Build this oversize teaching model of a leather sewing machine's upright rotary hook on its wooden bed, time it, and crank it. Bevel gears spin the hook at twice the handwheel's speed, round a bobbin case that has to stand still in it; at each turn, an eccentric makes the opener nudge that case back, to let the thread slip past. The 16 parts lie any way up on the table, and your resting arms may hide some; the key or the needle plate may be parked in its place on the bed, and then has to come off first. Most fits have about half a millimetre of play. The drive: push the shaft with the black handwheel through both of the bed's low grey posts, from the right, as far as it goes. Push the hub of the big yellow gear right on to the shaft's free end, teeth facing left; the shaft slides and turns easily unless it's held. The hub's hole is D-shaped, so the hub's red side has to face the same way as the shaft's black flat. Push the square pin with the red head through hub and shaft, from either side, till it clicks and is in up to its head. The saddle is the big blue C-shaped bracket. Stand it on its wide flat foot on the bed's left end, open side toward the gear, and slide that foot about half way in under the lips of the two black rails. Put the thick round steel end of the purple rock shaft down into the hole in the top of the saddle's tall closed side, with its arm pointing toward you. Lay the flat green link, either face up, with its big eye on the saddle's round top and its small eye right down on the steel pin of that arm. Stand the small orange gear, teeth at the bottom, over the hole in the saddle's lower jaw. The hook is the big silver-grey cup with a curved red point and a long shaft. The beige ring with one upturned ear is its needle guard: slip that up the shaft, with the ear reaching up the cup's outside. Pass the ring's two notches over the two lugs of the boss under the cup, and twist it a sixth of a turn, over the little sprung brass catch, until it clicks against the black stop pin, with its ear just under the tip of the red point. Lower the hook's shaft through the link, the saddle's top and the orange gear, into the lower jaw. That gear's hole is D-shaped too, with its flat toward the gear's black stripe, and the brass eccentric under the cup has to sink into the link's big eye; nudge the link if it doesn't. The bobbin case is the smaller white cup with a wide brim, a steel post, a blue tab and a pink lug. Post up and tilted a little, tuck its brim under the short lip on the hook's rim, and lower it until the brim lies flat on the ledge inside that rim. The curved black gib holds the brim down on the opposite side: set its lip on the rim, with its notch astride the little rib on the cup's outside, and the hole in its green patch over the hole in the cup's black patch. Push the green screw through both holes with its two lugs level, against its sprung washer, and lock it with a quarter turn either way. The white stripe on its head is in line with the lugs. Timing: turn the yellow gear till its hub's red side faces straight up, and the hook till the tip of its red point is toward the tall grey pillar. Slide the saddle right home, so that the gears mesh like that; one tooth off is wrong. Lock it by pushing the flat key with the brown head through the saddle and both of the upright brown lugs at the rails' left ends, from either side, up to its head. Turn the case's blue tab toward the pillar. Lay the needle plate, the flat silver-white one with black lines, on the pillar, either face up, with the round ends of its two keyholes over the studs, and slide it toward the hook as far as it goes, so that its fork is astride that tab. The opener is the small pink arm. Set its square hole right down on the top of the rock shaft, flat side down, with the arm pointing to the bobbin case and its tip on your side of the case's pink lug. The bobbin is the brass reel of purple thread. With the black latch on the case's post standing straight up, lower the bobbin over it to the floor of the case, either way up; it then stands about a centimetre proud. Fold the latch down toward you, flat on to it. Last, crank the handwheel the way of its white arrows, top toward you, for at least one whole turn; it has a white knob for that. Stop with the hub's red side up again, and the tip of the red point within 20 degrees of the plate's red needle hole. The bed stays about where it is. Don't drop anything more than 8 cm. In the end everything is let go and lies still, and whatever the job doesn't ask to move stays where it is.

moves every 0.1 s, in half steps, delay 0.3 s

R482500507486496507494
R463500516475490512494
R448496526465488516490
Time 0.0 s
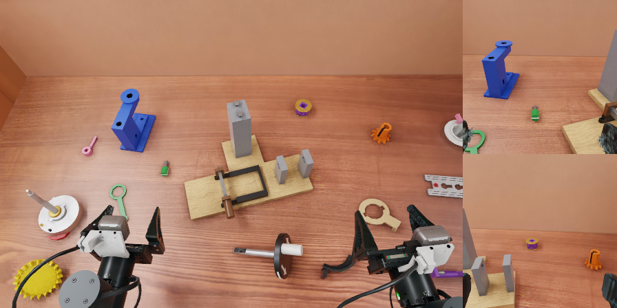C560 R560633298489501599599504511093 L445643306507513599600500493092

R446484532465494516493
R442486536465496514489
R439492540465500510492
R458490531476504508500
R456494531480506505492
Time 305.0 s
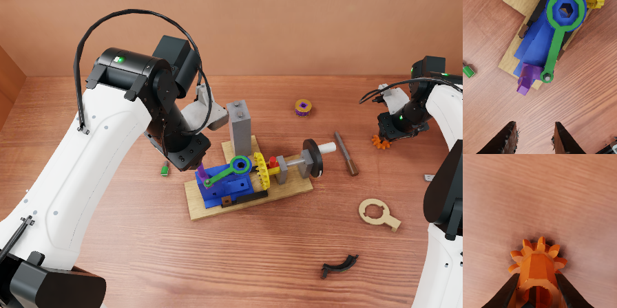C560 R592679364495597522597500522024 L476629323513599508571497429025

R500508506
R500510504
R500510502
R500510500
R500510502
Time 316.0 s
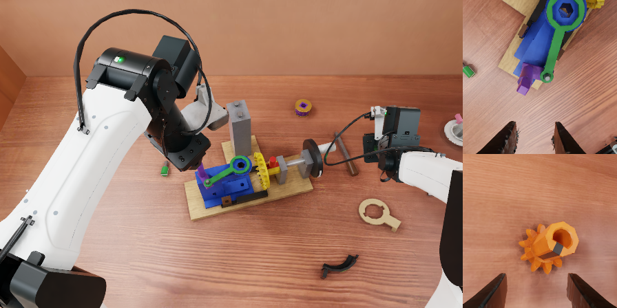C560 R587676359528569566596473487043 L476629323513599508571497429025

R499476484542530503500
R499484482540530505500
R499498480539530507500
R499514478535528510500
R498524474531528512500
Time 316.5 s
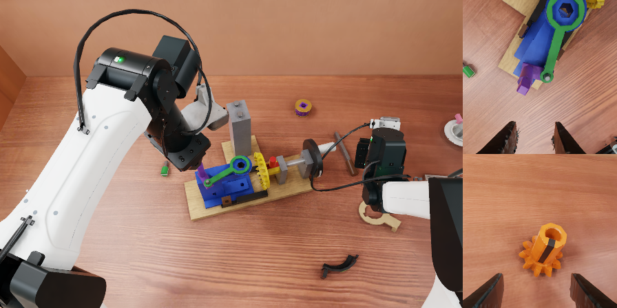C560 R585671357539545580592481465047 L476629323513599508571497429025

R498520476533526514500
R503516482521520511500
R505516486509514507500
R507508491502510504500
R504502496502508504500
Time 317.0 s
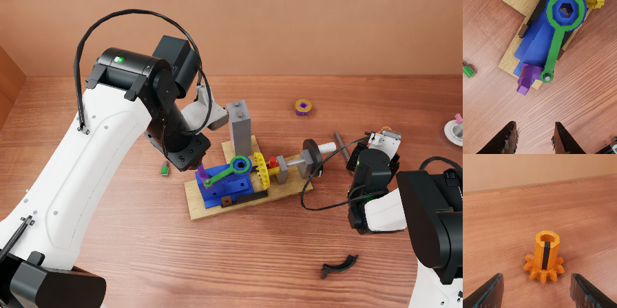C560 R584672355547527584587497451047 L476629323513599508571497429025

R502502496502506502500
hold
R500504498
R500504498
R500504498
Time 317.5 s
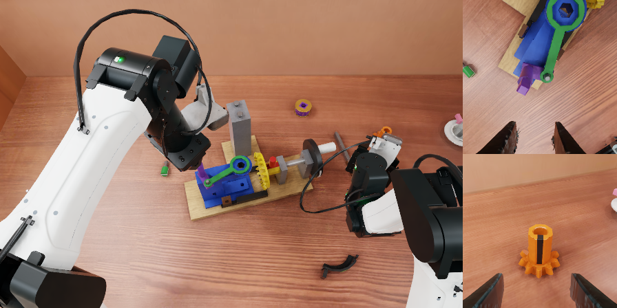C560 R585673354550526583586498449047 L476629323513599508571497429025

R498504498
R498504498
R500504498
R500504498
R500504498
R500504498
R500504498
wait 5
R514506523
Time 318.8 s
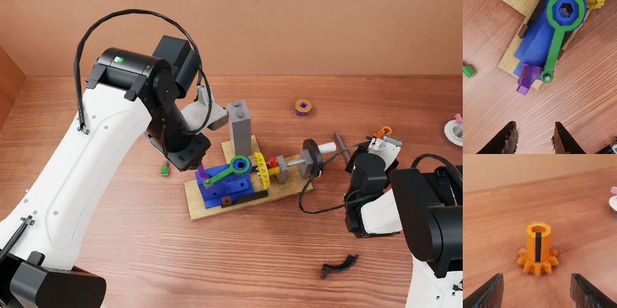C560 R585673354551526582585499448047 L476629323513599508571497429025

R527510540
R532508554
R529500542
R523500539
R518502537
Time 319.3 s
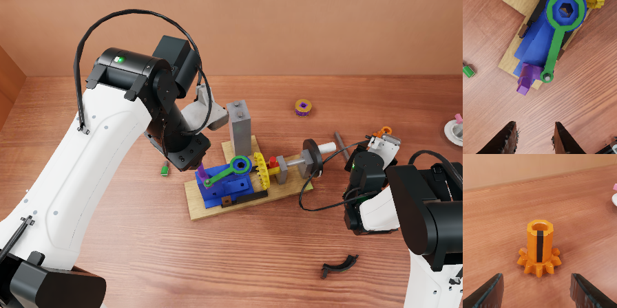C560 R587676357552526581585500447047 L476629323513599508571497429025

R519502539
R518500533
R516498529
R516498527
R516498527
